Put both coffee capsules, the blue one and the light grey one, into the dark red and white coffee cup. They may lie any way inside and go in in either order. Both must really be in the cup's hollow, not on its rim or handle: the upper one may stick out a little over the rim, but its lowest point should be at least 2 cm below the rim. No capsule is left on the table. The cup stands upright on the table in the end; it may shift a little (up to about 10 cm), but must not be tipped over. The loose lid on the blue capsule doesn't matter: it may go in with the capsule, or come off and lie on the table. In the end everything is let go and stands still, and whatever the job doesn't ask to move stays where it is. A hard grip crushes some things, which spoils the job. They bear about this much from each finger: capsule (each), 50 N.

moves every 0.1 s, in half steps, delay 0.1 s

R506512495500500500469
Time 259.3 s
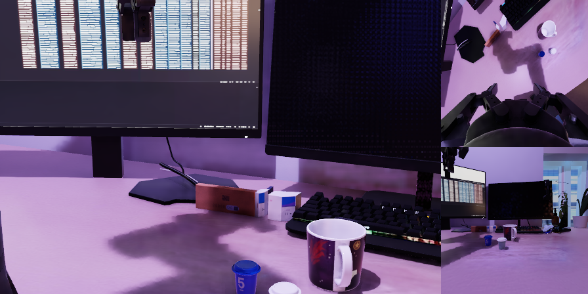C512 R472502445501600500535500406085

R514522488500500500469
R534556469500500500469
R550588454
R568620436498500501477
R582642424499500503491
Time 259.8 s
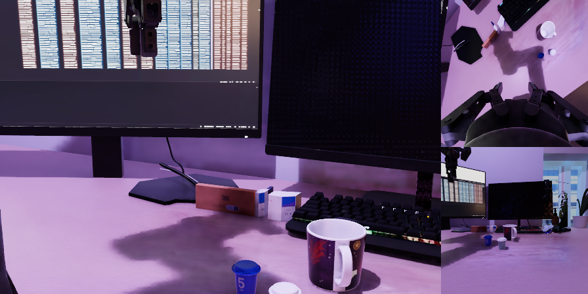C512 R477508441501600500535500406054

R589656416
R594664411
R594668408
R594670408
R594672407
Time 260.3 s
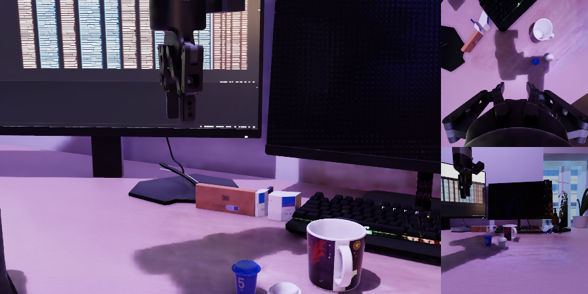C512 R491531429501600500535500406054

R594672407
R589666411
R584660414
R567630429
R550604445
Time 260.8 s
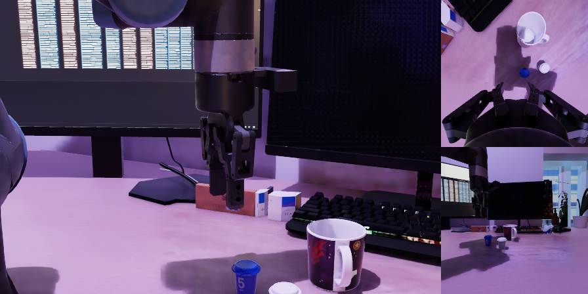C512 R506555416501600500535499406054

R530570462
R515544477
R504526487
R499516494
R496510497
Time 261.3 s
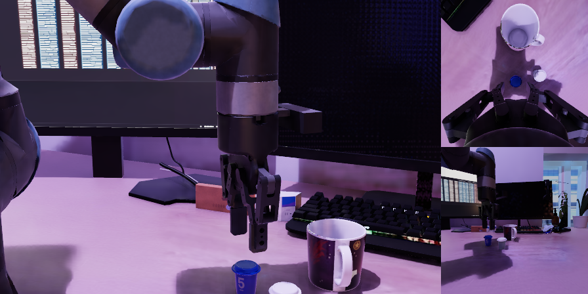C512 R511563412501600500535499406054

R495508498
R496504500
R496502500
hold
hold
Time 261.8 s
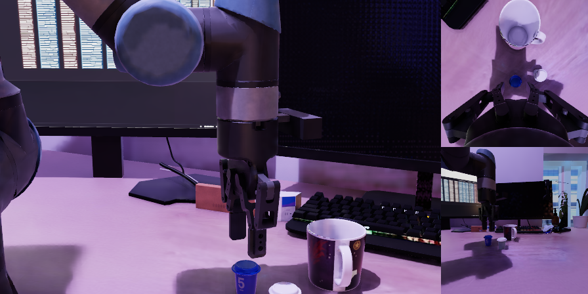C512 R510564411500600500535500406054

hold
R498512501
R497528499
R497540499
R497548499
R499542498
R499534498
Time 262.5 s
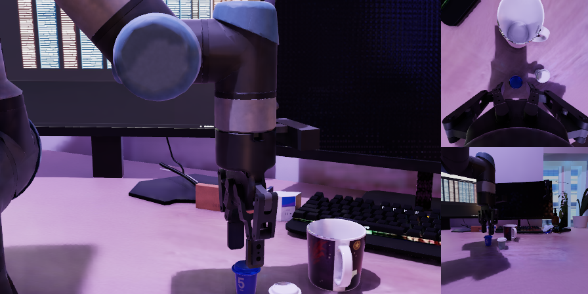C512 R509569411500600500535500406054

R502522499
R502514499
R502508499
R502504499
hold
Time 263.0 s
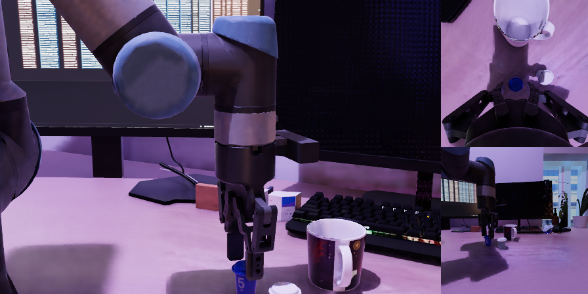C512 R509572411500600500535500406054

hold
hold
R500500500500500500460
R500498500500500500460
R500496500500500500460
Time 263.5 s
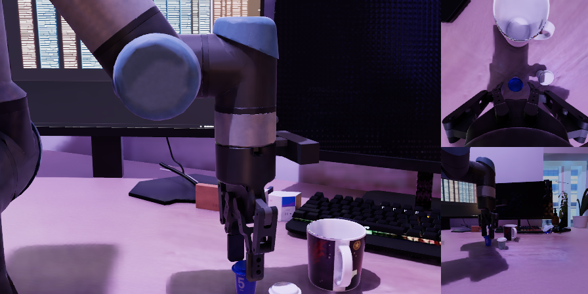C512 R510572411500600500535500406054

R500496500
R500496500500500500460
R500494500500500500464
R503482501500500500464
R505468502500500500464
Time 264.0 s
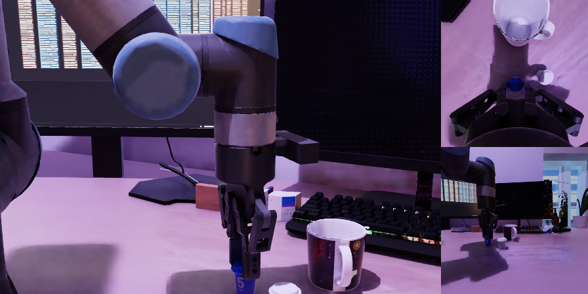C512 R509572411500600500535500406036

R526422507
R545380513
R575360522
R598352533
R614384538
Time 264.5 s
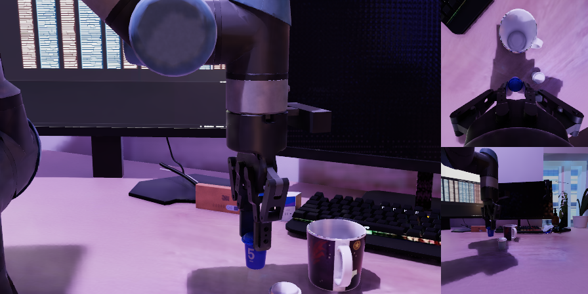C512 R515558413499600500535500406036

R626416543
R628450542
R626474543
R604500536
R583518529
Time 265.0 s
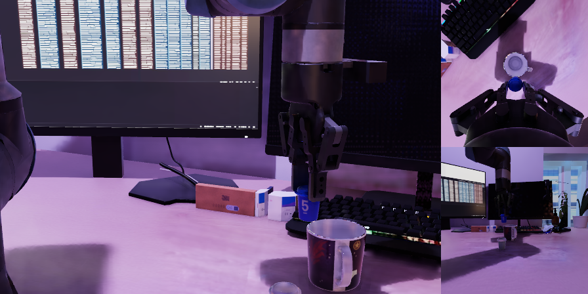C512 R534548418500600500535500406036

R555520519
R534516514
R520510508
R510506506
R507502505
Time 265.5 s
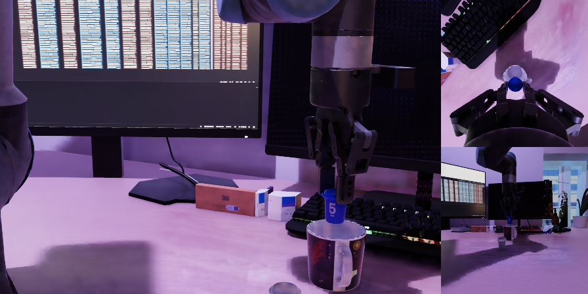C512 R540550420499600500535500406036

R505500504
R505500504
R502500504
hold
hold
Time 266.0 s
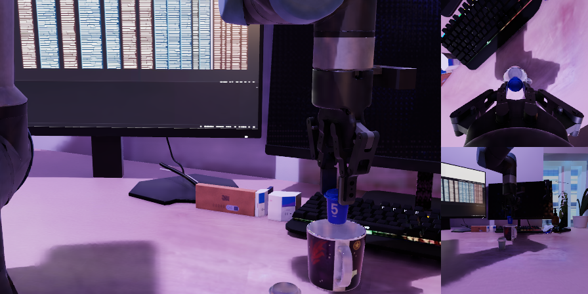C512 R541550421500600500535500406036

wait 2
R500522500
R502546499
R502562499
R500574500
R497566499
R496554500
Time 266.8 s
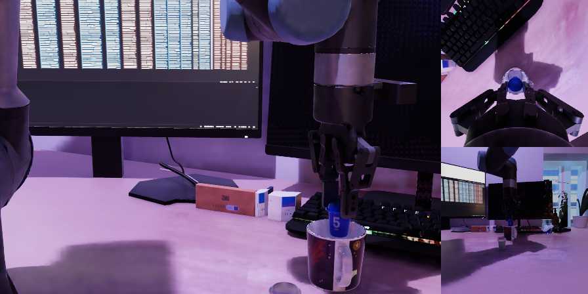C512 R542557421500600500535500406036

R495538498
R495524498
R495514498
R495510498
R495506498
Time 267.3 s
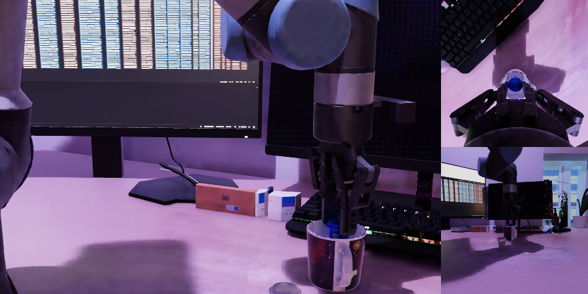C512 R542561421500600500535500406036

R495504498
R496504497
R497502499
hold
hold
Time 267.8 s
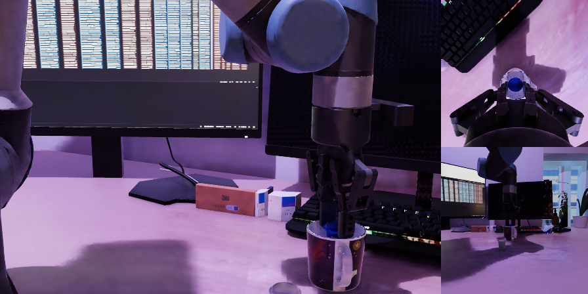C512 R541562421500600500535500406036

hold
R502498499500500500514
R502498499500500500506
R502482499500500500506
R502466499500500500506
R495452491500500500506
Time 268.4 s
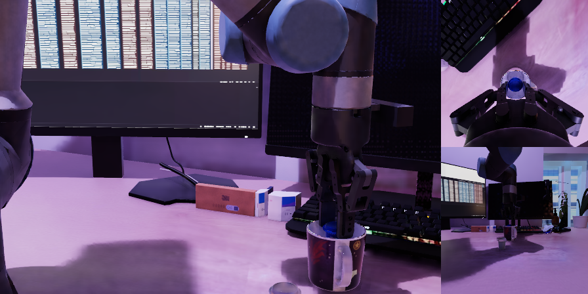C512 R541562421499600500535500406046

R488442481
R468452456
R450464434
R428480409
R413492392
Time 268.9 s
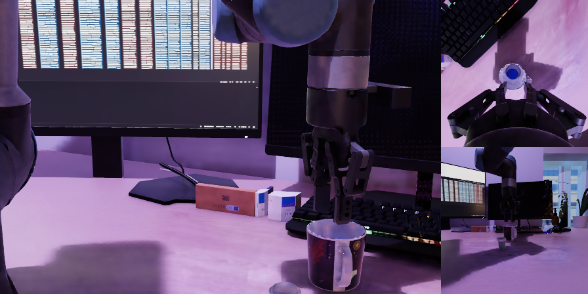C512 R536555415499600500535500406042

R407524386
R405552387
R422566405
R437572427
R459554451
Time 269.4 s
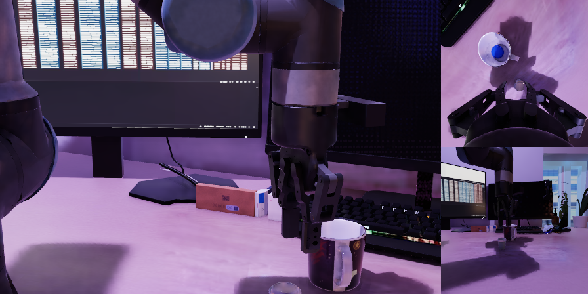C512 R524561399499600500535500406042

R475536473
R487520484
R494510492
R496504497
hold
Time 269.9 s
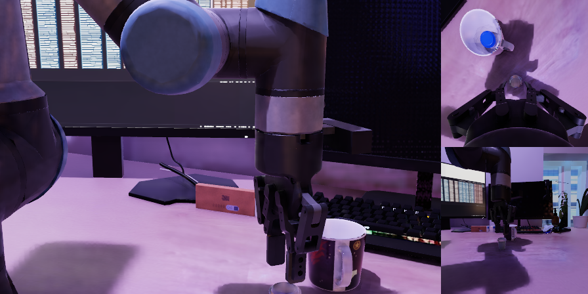C512 R521565395500600500535500406042

hold
hold
hold
R502512499500500500512
R501526497500500500512
R501536497500500500512
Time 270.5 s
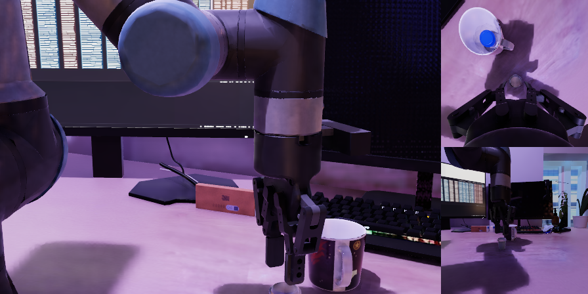C512 R520566395500600500535500406042

R501542497500500500512
R500536500500500500506
R500530500
R500520500
R500512500
